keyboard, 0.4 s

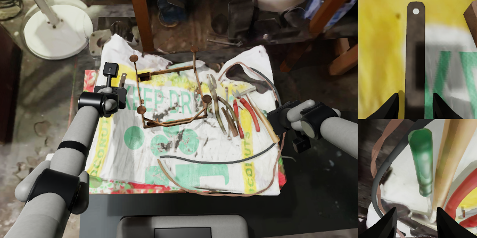R 313 759 310, -1 89 45, -87 21 -44, 34. L -215 809 410, 7 84 54, 99 0 -13, 29. Camera 833, 0 93 37, 100 0 0

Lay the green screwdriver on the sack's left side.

L> a24 r39 s24 k1 q1
